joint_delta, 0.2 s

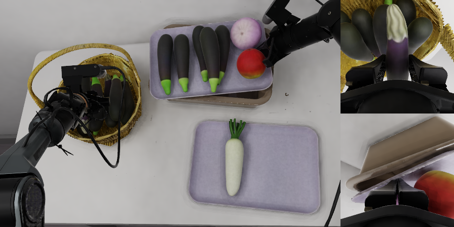R joints 10 135 -111 44 55 -68, 518 -81 109, 22 61 -76, -85 50 16, 0. L joints 5 98 -52 33 19 -31, 395 362 125, 52 24 -82, -14 97 20, 37. Camera 0 3 863, 42 16 -89, 3 -99 -17

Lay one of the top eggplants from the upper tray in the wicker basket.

L523563476584458419484
